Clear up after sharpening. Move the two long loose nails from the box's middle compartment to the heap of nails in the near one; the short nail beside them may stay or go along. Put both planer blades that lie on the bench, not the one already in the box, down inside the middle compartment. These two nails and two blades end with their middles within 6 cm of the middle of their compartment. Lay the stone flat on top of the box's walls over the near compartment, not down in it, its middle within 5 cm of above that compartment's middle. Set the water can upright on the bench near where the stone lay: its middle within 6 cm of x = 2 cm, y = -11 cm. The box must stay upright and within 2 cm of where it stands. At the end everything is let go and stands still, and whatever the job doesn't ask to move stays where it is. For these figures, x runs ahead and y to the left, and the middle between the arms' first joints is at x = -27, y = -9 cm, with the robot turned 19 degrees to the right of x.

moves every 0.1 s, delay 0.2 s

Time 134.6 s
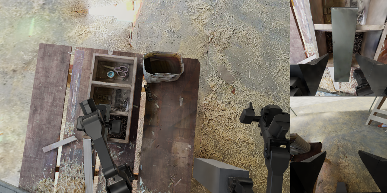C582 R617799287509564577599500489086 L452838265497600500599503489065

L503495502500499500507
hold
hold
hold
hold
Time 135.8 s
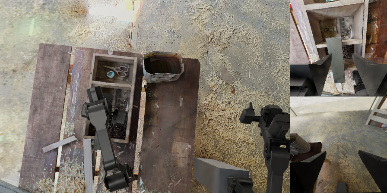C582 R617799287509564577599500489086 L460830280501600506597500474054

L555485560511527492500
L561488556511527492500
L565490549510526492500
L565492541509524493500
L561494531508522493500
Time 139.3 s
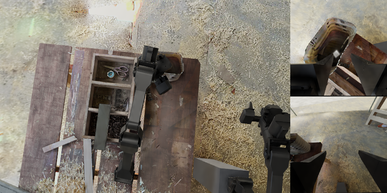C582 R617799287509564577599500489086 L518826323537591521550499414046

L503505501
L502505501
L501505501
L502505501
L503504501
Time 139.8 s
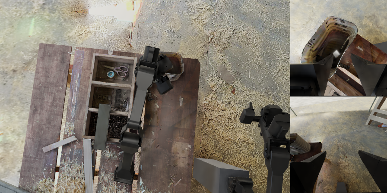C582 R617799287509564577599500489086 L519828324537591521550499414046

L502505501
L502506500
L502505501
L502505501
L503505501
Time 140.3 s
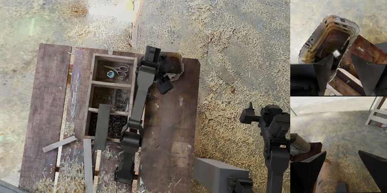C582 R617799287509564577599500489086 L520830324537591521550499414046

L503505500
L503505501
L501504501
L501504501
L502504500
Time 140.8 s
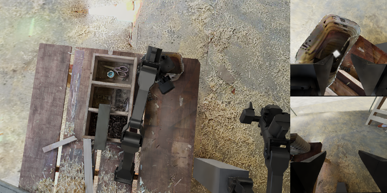C582 R617799287509564577599500489086 L521832325537591521550499414046

L502505501
L502504501
L502505501
L501505501
L501505501
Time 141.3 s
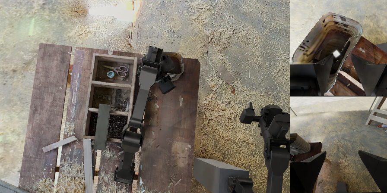C582 R617799287509564577599500489086 L522834325537591521550499414046

L502504501
L502505501
L502505500
L502505501
L501506501
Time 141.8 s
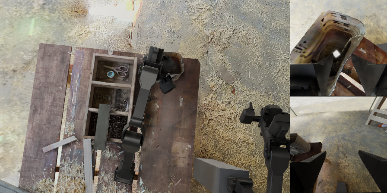C582 R617799287509564577599500489086 L523836326537591521550499414046

L501503501500499500460
L501502500500499500460
L500500500500500500466
L500500500500500500485
L501501498
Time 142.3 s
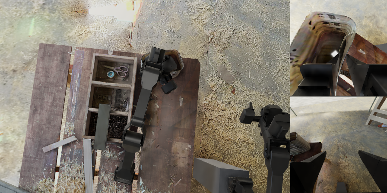C582 R617799287509564577599500489086 L524837326538590521550499413009

L502501499
L502501499
hold
L501496499
L499492498
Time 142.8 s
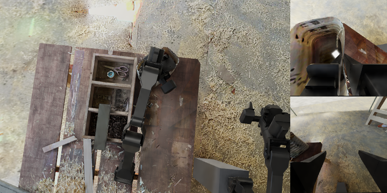C582 R617799287509564577599500489086 L523837326537591521551499414004

L497490497
L496487498
L494483497
L492480496
L491479495
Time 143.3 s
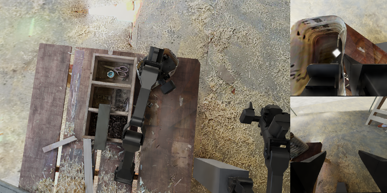C582 R617799287509564577599500489086 L522836324536592518551497414003

L491478495
L491477495503500499497
L491477495503500499497
L493483498
L495489501
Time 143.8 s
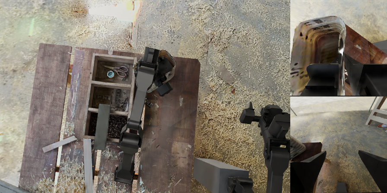C582 R617799287509564577599500489086 L518830321537592516550495414003

L498492502503500500497
L498493502
L499491502503500500497
L498492502503499500497
L498494502
L499495501
L499495501
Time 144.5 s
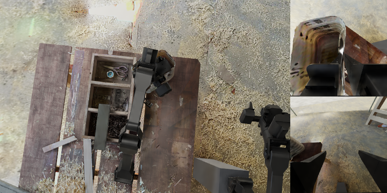C582 R617799287509564577599500489086 L518827320537591517550496414003

L499497501
hold
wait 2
L502500498
L508498490500503500497
L514498479500505500497
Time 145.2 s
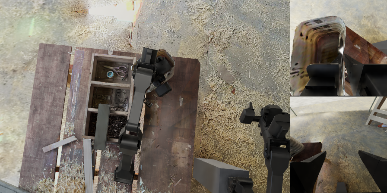C582 R617799287509564577599500489086 L517826321537591519551497414004

L521496467500508500497
L525497457499510499497
L526499449499511499497
L524502443500512499497
L521505440500513500497
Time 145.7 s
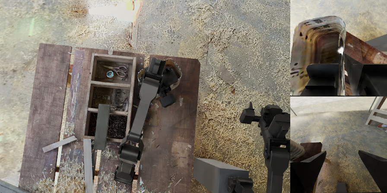C582 R617799287509564577599500489086 L524824307538591515541498409004

L517507438500513500497
L512510439499512499497
L507513443499511499497
L504514449499510500497
L502514458499509500497
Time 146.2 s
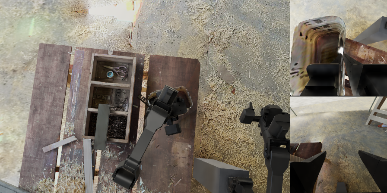C582 R617799287509564577599500489086 L532826277541591508522499402004

L501511469500507500497
L500507481499504500497
L501504492
L501501498
L501502499
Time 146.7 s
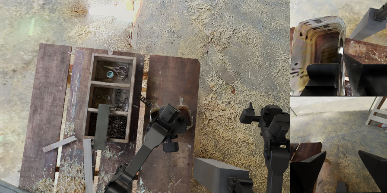C582 R617799287509564577599500489086 L532830262541591503511499401004

L501502499
L501501499
L501501499
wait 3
L501503499
L501504500
L501504499
L500504499
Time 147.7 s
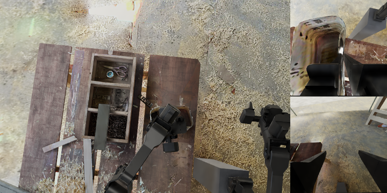C582 R617799287509564577599500489086 L533831261541591503510498401004

L500505500
L500505499
L500503500
L500503500
L500503501
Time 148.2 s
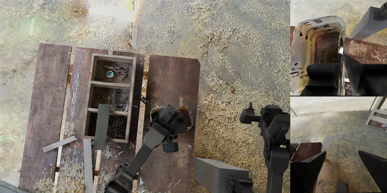C582 R617799287509564577599500489086 L533833261541591503510498401004

L500505500
L500505500
L500505500
L500500500
L500500500
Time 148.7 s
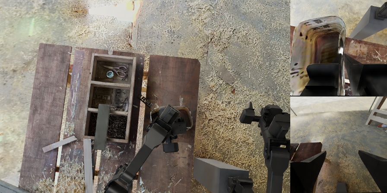C582 R617799287509564577599500489086 L533835261542591503510499401004

hold
hold
L500502498
L500503497
L500504496
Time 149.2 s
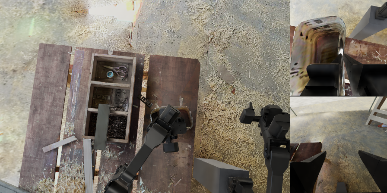C582 R617799287509564577599500489086 L533835261542591503510498401003

L500504496500501500497
L500503497
L499503498
L499504499
L500503499499500500533
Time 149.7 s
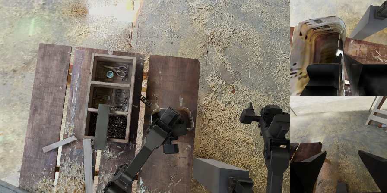C582 R617799287509564577599500489086 L533836260542591503509499400003

L499503499499499500533
L499502499499500500527
L498505499498500502506
L498505498
L498503499
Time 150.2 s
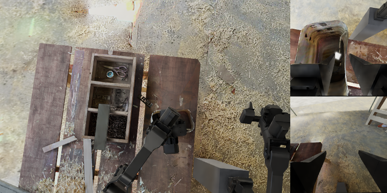C582 R617799287509564577599500489086 L534835260544590504509500400037

L499502499
hold
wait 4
L500491500
L500481500
L499469502
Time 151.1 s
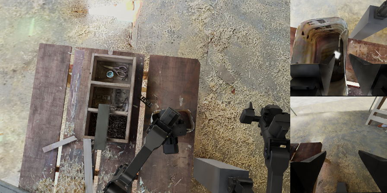C582 R617799287509564577599500489086 L533836260543590503509499400037

L498463503
L494462510
L491466515
L490474517
L491480516
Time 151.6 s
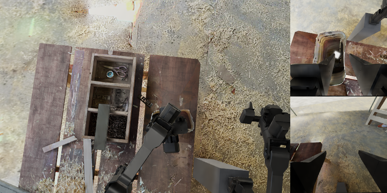C582 R617799287509564577599500489086 L532820262543590503509499400037

L495490509
L498496503
hold
hold
hold
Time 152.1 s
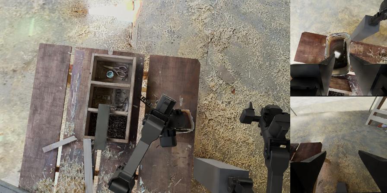C582 R617799287509564577599500489086 L529814267543590503509499400037

L499500504501500501500
L496503514504503504500
L491505528508506508500
L484509541510509512500
L479510548511512515500
L474513553510514517500
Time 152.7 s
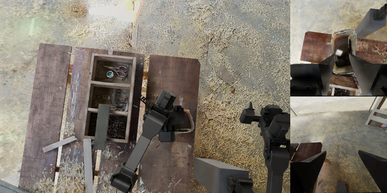C582 R617799287509564577599500489086 L527815275536593507503506400037

L470515554509515519500
L467517551507515519500
L467517546506514518500
L469516538503513516500
L476512529501511513500
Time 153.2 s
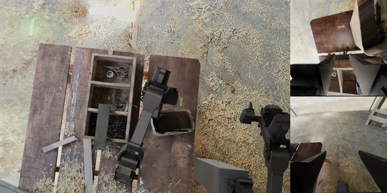C582 R617799287509564577599500489086 L513823300510598514475516405037

L484507517500507508500
L494502507501503503500
hold
hold
hold
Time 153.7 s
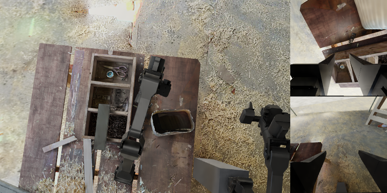C582 R617799287509564577599500489086 L504828310497599515460513409037

hold
L501511498496500501500
L498540492486500504500
L496569483475499507500
L493583473468499508500
L493573469470500508500
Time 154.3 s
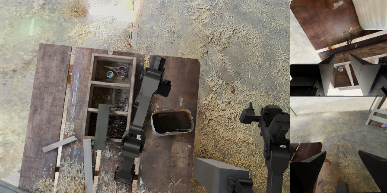C582 R617799287509564577599500489086 L504837308494600504460501408037

L494548476480500506500
L497520489491500502500
L500503498
hold
hold
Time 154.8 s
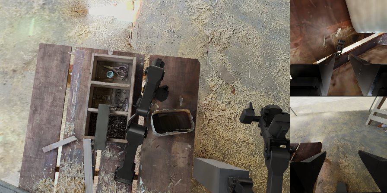C582 R617799287509564577599500489086 L501862298485594469462466414037

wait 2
L500502499500500500487
L500503499501500500487
L500505498
L500504499
L500504499500500501489
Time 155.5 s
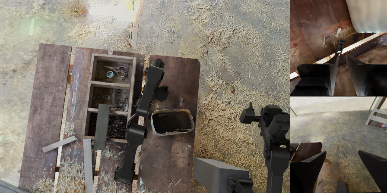C582 R617799287509564577599500489086 L501863298485594470462467414021

L500504499500500501489
L500505498500500500495
L500504499500500500506
L501504499500500500489
L500504499500500500489
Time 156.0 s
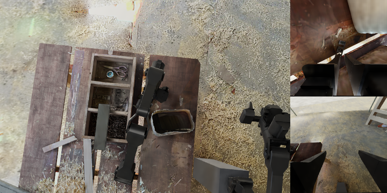C582 R617799287509564577599500489086 L501865297485594470462467414011

L501505498
L500504498
L500504499
L500504500
L500505500
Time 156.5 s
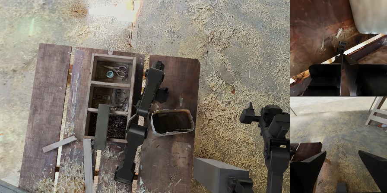C582 R617799287509564577599500489086 L501867297485594470461467414000

L499504499
L500503500
L500504500
L501503500
L500503500
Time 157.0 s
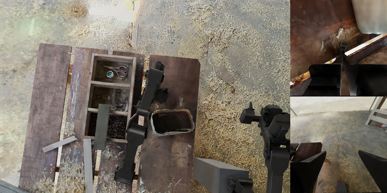C582 R617799287509564577599500489086 L501868297485594470461467414000

L500503500
L499504500
L500503500
L500500500
L500500500
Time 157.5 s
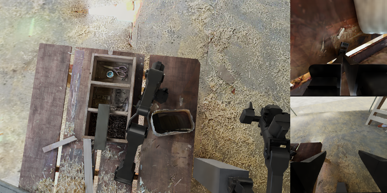C582 R617799287509564577599500489086 L501869297485594470461467414000

hold
hold
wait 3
L503501504
L505502507
L506501510
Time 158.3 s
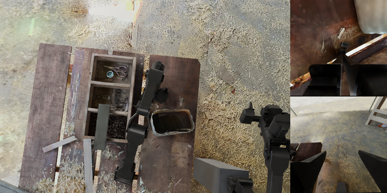C582 R617799287509564577599500489086 L501869297485594470461466414000

L507501510
L507501509502500499500
L507501509503500498500
L507502509504499497500
L507501510506499497500
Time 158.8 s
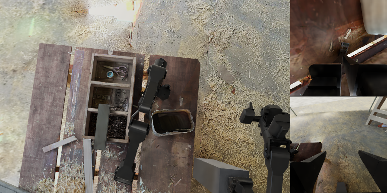C582 R617799287509564577599500489086 L504869301485595471461467414000

L507501510506500498500
L507502509505500498500
L507502509505500498500
L507502509506500497500
L506502509505500497500
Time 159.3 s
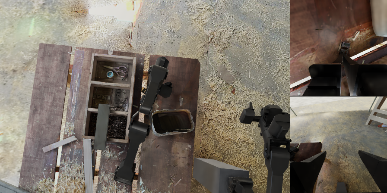C582 R617799287509564577599500489086 L507870306489597480461477411000

L507502509505500497500
L507502509505500498500
L506503507505500498500
L505502505503500498500
L502502502
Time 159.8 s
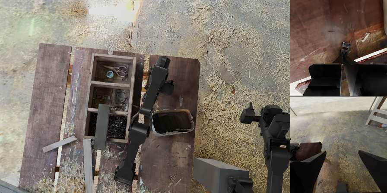C582 R617799287509564577599500489086 L510870311493599489460488409000

L501502499
L501493497500501499514
L500486496501503498509
L500483492503508494539
L499483490505512490527
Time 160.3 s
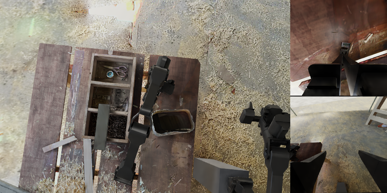C582 R617799287509564577599500489086 L511869311495600492459491409007

L499491492503508493519
L500496497501503497500
hold
hold
hold
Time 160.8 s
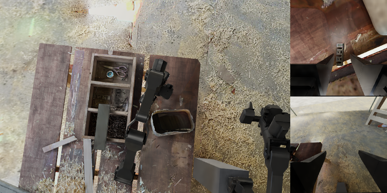C582 R617799287509564577599500489086 L511864308504600496449499414042

hold
L500501501
L500503501
L500505501
L500505501
L500504501
L500504502
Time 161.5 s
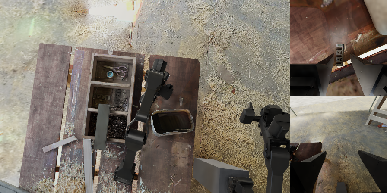C582 R617799287509564577599500489086 L511865309504600496449499414042

L500505501
L500505502
L500505501
L500504502
L499504501
